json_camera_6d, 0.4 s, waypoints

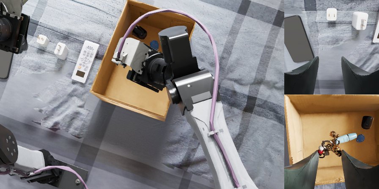R 4 -61 798, -61 -20 77, 37 -93 5, 39. L -339 -141 850, 14 -17 98, 94 33 -8, 40. Camera 965, 0 -18 -98
{"right": {"position": [0.004, -0.061, 0.798], "rotation": [-0.703, -0.314, -0.638, 0.369, -0.928, 0.050], "gripper": 0.039}, "left": {"position": [-0.339, -0.141, 0.850], "rotation": [0.307, -0.929, -0.206, 0.942, 0.328, -0.076], "gripper": 0.040}}

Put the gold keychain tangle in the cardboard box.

{"right": {"position": [-0.024, -0.054, 0.910], "rotation": [-0.663, -0.376, -0.647, 0.336, -0.922, 0.192], "gripper": 0.000}, "left": {"position": [-0.339, -0.141, 0.850], "rotation": [0.307, -0.929, -0.208, 0.941, 0.328, -0.076], "gripper": 0.040}}
